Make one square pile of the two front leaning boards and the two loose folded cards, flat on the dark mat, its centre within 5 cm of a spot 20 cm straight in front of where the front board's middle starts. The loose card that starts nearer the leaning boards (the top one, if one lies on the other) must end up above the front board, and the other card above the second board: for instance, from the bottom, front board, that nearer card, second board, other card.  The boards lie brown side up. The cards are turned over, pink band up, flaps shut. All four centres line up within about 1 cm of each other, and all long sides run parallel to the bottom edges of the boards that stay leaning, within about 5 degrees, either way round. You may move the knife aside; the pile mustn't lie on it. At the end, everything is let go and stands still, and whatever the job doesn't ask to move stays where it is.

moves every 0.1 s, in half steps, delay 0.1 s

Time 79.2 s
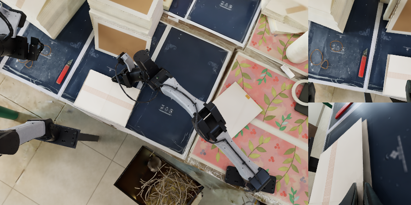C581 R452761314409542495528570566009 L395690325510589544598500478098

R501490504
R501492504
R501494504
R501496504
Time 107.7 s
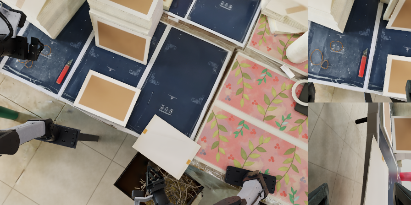C581 R490764219458531585517410541067 L395690325510589544598500478098

R527510528518508511495
R531498535514504504495
R533494541514504498495
R537490550514504490495
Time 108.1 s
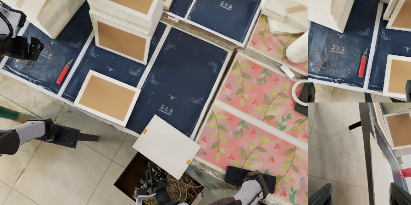C581 R493766221456525586526412539060 L395690325510589544598500478098

R533480551512504490495
R520476534508504491495
R507472517507502494495
R495472506504500501495
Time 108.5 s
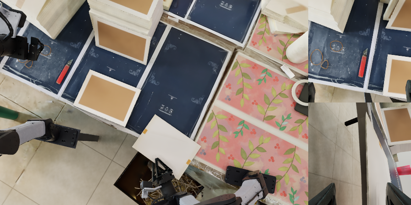C581 R498767228459524588522409535052 L395690325510589544598500478098

R495474504502500501495
R497476505502502501495
R497476505502502501495
R497478505501502504495
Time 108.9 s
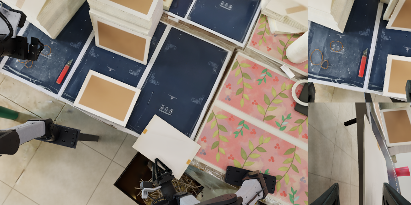C581 R498766228458523588521409534045 L395690325510589544598500478098

R499486504501502502495
R501494504502502501495
R502498501502502499495
hold
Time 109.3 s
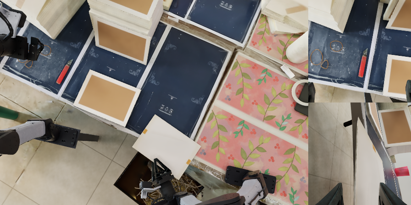C581 R497764228458523588522409534037 L395690325510589544598500478098

hold
hold
hold
R498500499499500502463
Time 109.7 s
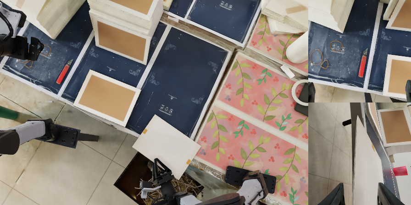C581 R498764229459522588521408533036 L395690325510589544598500478098

R498500499499500502463
R498500499499500502488
R495504497496498501493
R495506497496498501493
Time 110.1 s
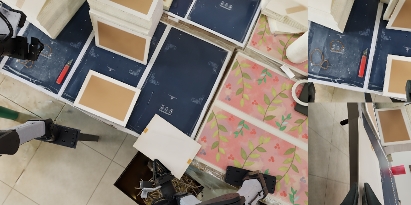C581 R498763229460521589522408531008 L395690325510589544598500478098

R495506497496498501493
R496496499
R498486501
R502458506
R507436510
R509418516492496502493
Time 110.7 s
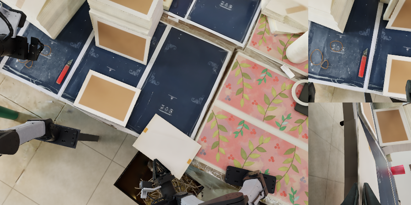C581 R498759229460521589524408532007 L395690325510589544598500478098

R509414523492496500494
R499410532479494508495
R488406539468492513500
R475402551457490523500
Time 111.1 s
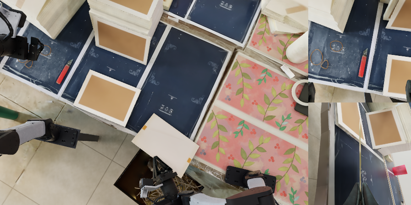C581 R498741235458528586530414542004 L395690325510589544598500478098

R457398554445488534497
R438404559437486543497
R428414562434482544497
R419434565432480545497
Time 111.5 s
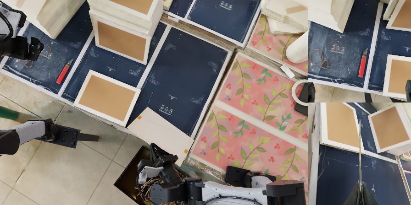C581 R494726247452541577543434562004 L395690325510589544598500478098

R413444567431476543497
R407458568431474543497
R400478571431472541497
R395508570427470536497
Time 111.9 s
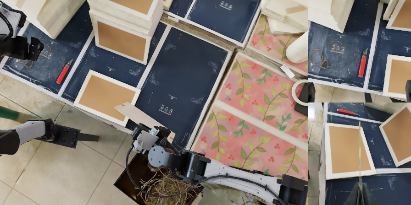C581 R481713266435551557553476581004 L395690325510589544598500478098

R393520570426470534497
R391526571425470536497
R391528571426472538497
R395544570425472536497
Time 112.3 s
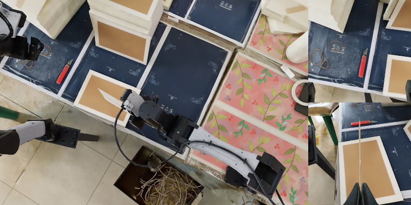C581 R466715284422553533548518586004 L395690325510589544598500478098

R399560567425472534497
R402574564425474534497
R404580563422474533497
R436560531444480522497
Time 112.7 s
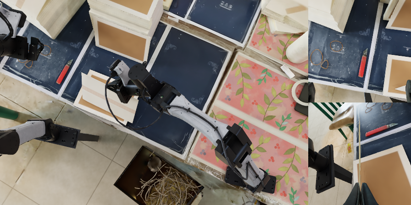C581 R452723299412546512537552577004 L395690325510589544598500478098

R468536499466484512497
R486504481485488506497
R485484484498490507497
R488498489501492504497
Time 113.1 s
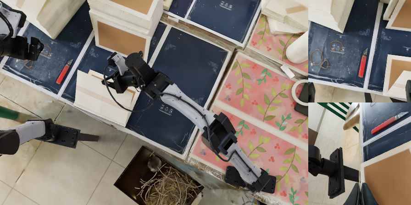C581 R448728303409540499530569565004 L395690325510589544598500478098

R491508490502492501497
R491514492502494499497
R494520493
R496522495
